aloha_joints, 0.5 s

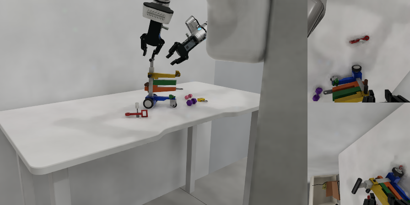R joints 51 60 -172 -91 -149 19 -53, 378 -68 199, 30 74 -60, -15 -59 -80, 30. L joints -66 -87 129 118 -53 -96 -218, 346 83 232, 42 -8 -90, 75 59 30, 27. Camera -465 763 318, 73 -63 -26, -65 -76 0
[-1.152, -1.520, 2.248, 2.054, -0.925, -1.670, -3.796, 0.44, 0.897, 1.056, -3.005, -1.581, -2.603, 0.325, -0.930, 0.49]

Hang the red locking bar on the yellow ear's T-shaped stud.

[-1.090, -1.405, 2.296, 2.032, -1.014, -1.506, -3.379, 0.44, 0.955, 1.038, -2.991, -1.697, -2.529, 0.166, -0.577, 0.50]
